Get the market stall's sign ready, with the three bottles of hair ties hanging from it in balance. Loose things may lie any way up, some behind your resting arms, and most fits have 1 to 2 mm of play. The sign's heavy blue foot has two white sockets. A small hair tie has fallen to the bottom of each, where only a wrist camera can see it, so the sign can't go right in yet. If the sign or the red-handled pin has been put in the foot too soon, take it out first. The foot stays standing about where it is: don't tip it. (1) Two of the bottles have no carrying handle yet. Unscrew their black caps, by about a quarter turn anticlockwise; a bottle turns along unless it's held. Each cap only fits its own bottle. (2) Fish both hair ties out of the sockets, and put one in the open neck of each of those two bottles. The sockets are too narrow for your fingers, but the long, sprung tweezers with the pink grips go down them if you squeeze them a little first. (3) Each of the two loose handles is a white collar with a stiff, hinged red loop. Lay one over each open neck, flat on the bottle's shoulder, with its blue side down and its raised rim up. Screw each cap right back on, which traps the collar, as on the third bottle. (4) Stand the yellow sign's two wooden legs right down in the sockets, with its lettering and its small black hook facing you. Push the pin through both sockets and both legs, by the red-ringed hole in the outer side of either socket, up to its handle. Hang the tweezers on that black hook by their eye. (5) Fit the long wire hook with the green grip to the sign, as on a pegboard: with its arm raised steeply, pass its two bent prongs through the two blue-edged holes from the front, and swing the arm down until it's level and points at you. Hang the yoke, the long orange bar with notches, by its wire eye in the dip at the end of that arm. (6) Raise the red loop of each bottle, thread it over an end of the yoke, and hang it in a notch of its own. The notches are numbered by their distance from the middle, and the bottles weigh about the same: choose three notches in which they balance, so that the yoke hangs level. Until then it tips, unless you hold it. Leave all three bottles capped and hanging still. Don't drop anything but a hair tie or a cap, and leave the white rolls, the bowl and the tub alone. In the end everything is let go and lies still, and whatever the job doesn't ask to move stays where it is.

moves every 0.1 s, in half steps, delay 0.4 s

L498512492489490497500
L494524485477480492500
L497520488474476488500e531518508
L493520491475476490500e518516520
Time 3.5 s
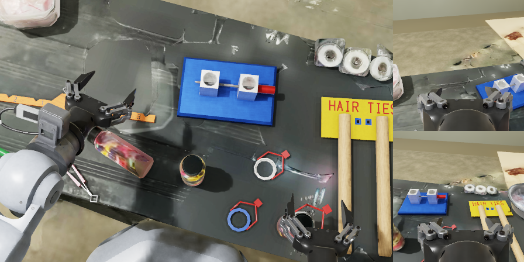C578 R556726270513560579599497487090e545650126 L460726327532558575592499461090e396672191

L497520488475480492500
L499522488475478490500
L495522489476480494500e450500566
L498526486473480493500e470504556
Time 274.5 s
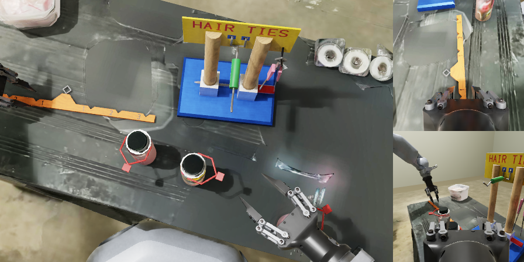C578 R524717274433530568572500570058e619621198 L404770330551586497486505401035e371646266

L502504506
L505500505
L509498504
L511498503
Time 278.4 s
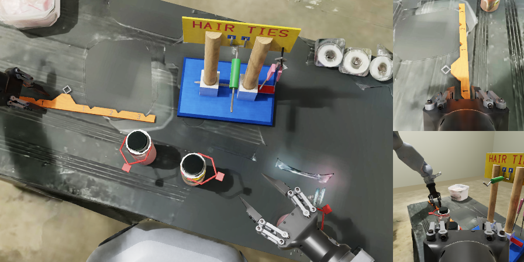C578 R524717274433530568572500570058e619621198 L408783331550586494487500401035e387656273

L495500495500500500464
L495502495500500500464
L499502496500500500476
L499502498500500500483
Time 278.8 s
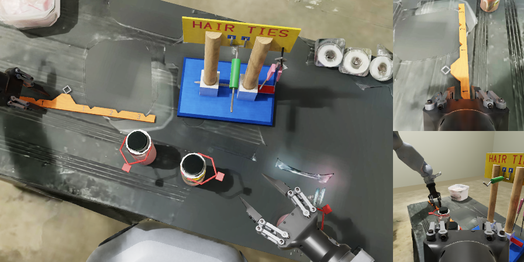C578 R524717274433530568572500570058e619621198 L408783331550586494487500401035e387656273

L499502498500500500483
L498502499500500500483
L498502499
hold
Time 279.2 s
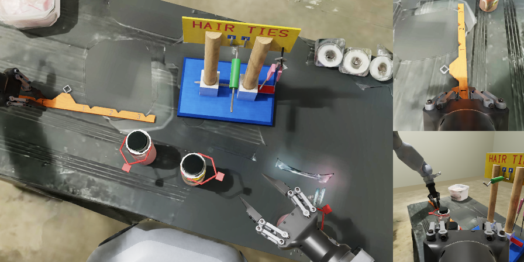C578 R524717274433530568572500570058e619621198 L408782331550586494486501401018e386656273

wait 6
L505454495504500499490
L512408492506500498490
L548394485521504492490
L593410476532508487490
L608430454534512487490
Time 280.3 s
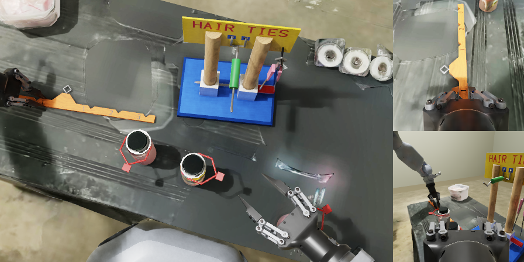C578 R524717274433530568572500570058e619621198 L408782331551586494486501401018e386656273

L602434457536512488490
L598436458536510488490
L597438461534508487490
L595438461534508487490
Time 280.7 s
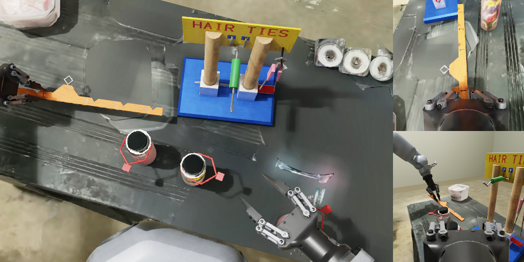C578 R524717274433530568572500570058e619621198 L416764330553584509487519403018e363639260

L594438464536508488490
L593438462536508488490
L592440458534508489490
L591440460534506489490
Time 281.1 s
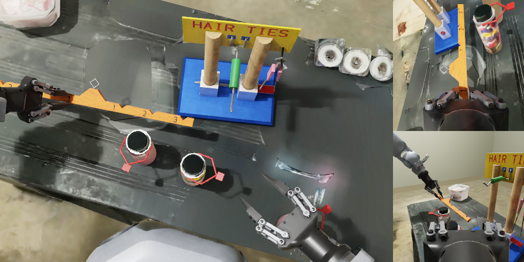C578 R524717274433530568572500570058e619621198 L432753325560576525484542411018e356630252

L591438462534506487490
L593440462534506487490
L589440463536506488490
L580450466530506490490
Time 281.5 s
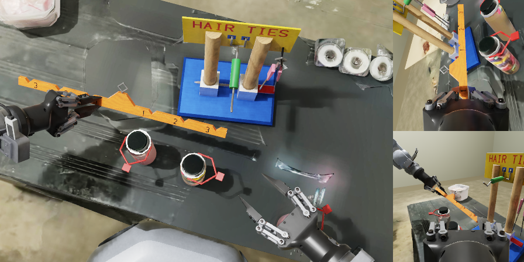C578 R524717274433530568572500570058e619621198 L452739319567560544484569429018e354627249

L569460471525504491490
L557466480523504492490
L560468477525504491490
L562472477526504491490e525556479
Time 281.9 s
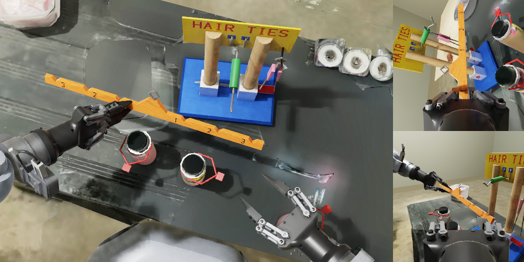C578 R524717274433530568572500570058e619621198 L470726313573541554488586451018e355633246

L556482476521504492490e523550479
L548486485521502494490
L549484489523502494490
L548488485521502492490
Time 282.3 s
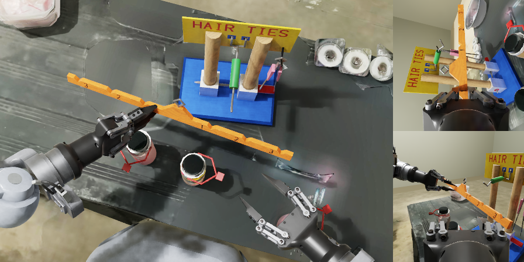C578 R524717274433530568572500570058e619621198 L483719309577526558492595469018e358641244

L531490491515502496490
L524498497512502497490
L523500502512500497490
L521502502510500497490
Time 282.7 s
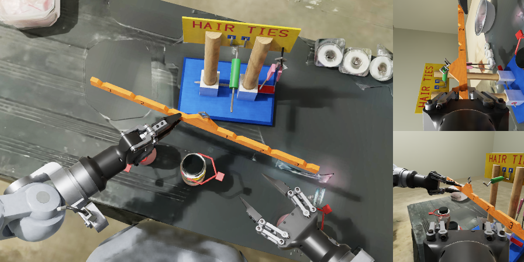C578 R524717274433530568572500570058e619621198 L493715305580513559496599484018e364651242

L517502502508502498490
L514500505508500498490
L515500502508500498490
L515500500506502498490
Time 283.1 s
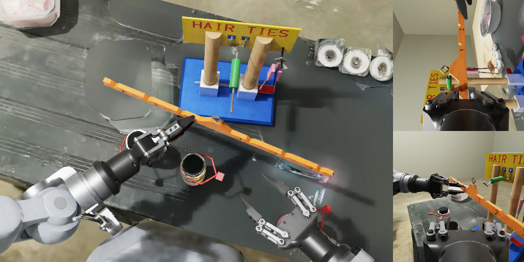C578 R524717274433530568572500570058e619621198 L498715304580506559498600492018e368656241

L513500503506502498490
L509498502
L504498501
hold
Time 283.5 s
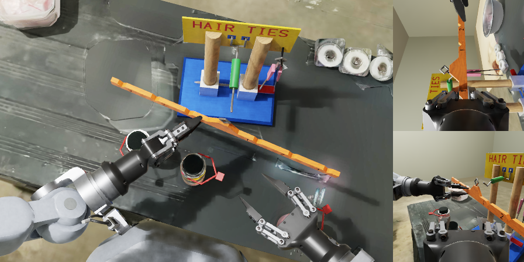C578 R524717274433530568572500570058e619621198 L502715304581501559500600498018e371660241

hold
hold
L507500509501500498490
L513500517501502496490
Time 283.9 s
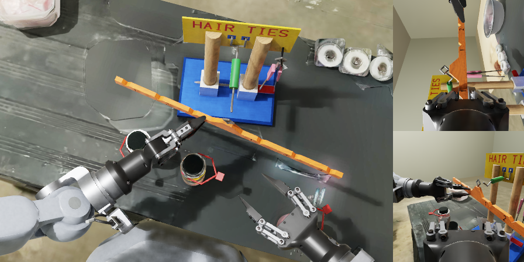C578 R524717274433530568572500570058e619621198 L504716304581500558500600500018e373661241

L510504522
L501504527
L498508523500490500490
L499508519500482500490
L500512508499482498490
L498516509498482499490
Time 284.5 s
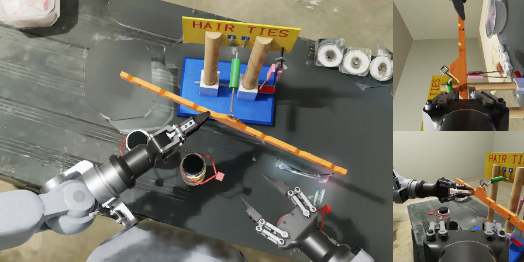C578 R524717274433530568572500570058e619621198 L506716307582498557502600500018e375663242

L497516511498480501490
L498514509498482501490
L497512505498490501490
L497512503500492500490e512514474
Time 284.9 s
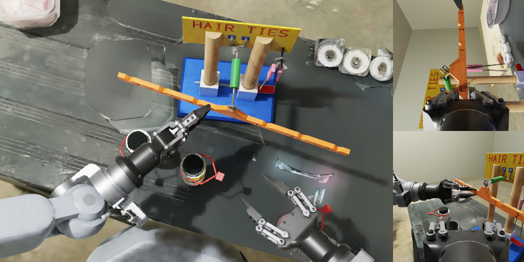C578 R524717274433530568572500570058e619621198 L506717310575497566502600501018e378667240

L494514502500492500490e514514469
L497516497498492501490
L496516499498492501490
L498510499
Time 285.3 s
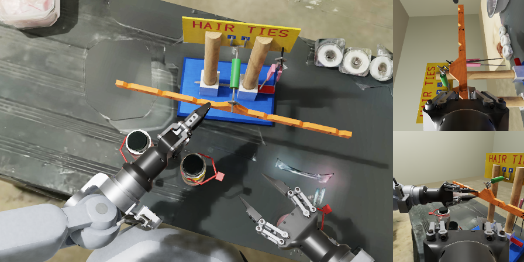C578 R524717274433530568572500570058e619621198 L506719312569497573502600501018e382670236

L496510499
L494510500
L496510499
L496510499
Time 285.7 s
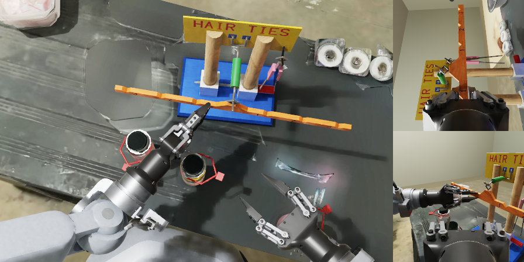C578 R524717274433530568572500570058e619621198 L506721312565497576503600502018e385673233

L496510499
L496510499
L496510499
L496508499
L498504501501500502521
L500500500500500500521
L499498498502500499517
L501494498502500499505
L481500476500516500500e468480490
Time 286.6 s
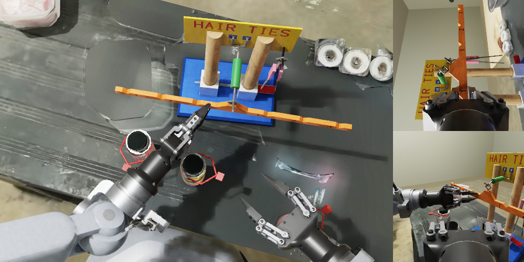C578 R524717274433530568572500570058e619621198 L506721312565497576503600502018e385673232

L462504452499530502500e438456501
L459508470499520504500
L472500473499520511500
L473498462497526518500
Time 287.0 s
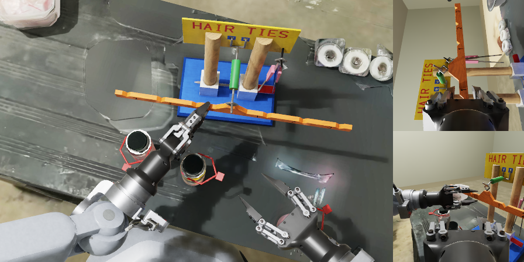C578 R524717274433530568572500570058e619621198 L506721311567497574503600502037e384672232

L463500471499526527500
L475496476500522529500
L480494481498518532500
L481496483498518532500
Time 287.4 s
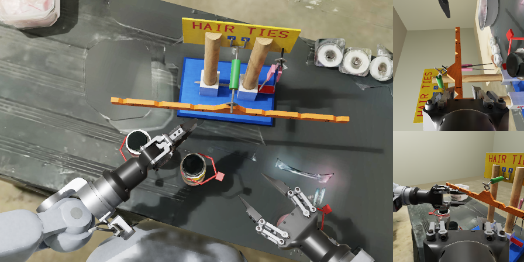C578 R524717274433530568572500570058e619621198 L499723304577501564499600500037e375665233

L483494484500518531500
L483498484500516531500
L483496484498516532500
L483496484498518532500
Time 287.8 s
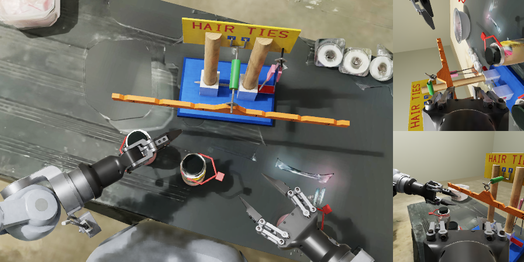C578 R524717274433530568572500570058e619621198 L491726299583522551475597499037e364651240

L482494486500518531500
L482498486498516532500
L483498484498516532500
L484496486500518531500
